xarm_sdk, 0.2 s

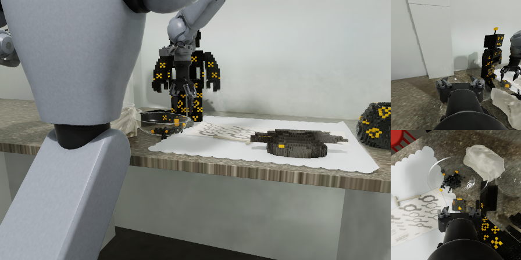R 474 -88 64, 0 0 -100, 46 89 0, 77. L 416 330 221, 92 -26 -29, -27 -96 -1, 90. Camera -607 -448 270, 93 27 -24, 28 -96 0
right.set_servo_cartesian([473.5, -87.8, 63.7, -179.9, 0.4, 152.7])
right.set_gripper_position(731)
left.set_servo_cartesian([415.9, 330.3, 221.4, -177.7, -73.3, -18.0])
left.set_gripper_position(850)

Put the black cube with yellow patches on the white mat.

right.set_servo_cartesian([473.8, -89.4, 47.9, -179.9, -0.3, 151.7])
